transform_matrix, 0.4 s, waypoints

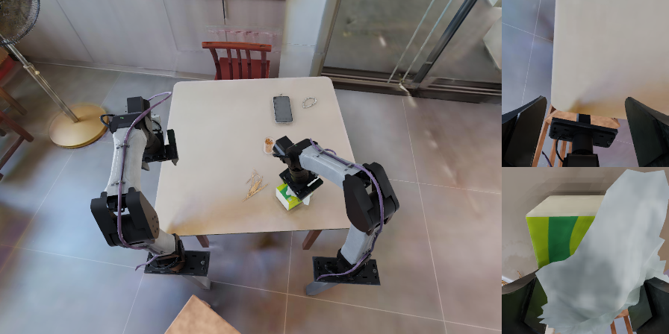R 260 -115 47, 11 -24 -96, -81 -59 5, 69. L 277 345 176, 28 8 -96, 26 -97 0, 86. Camera -163 19 920, 51 3 -86, 5 -100 -1
right matrix: 0.577 -0.809 0.112 0.260 -0.774 -0.586 -0.241 -0.115 0.261 0.052 -0.964 0.047; gripper: 0.069
left matrix: 0.924 0.257 0.283 0.277 0.246 -0.966 0.075 0.345 0.293 0.000 -0.956 0.176; gripper: 0.086

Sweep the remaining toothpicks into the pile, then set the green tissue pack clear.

right matrix: 0.589 -0.789 0.174 0.274 -0.748 -0.614 -0.251 -0.159 0.305 0.018 -0.952 0.059; gripper: 0.028
left matrix: 0.924 0.257 0.283 0.277 0.245 -0.967 0.076 0.345 0.293 -0.001 -0.956 0.176; gripper: 0.087
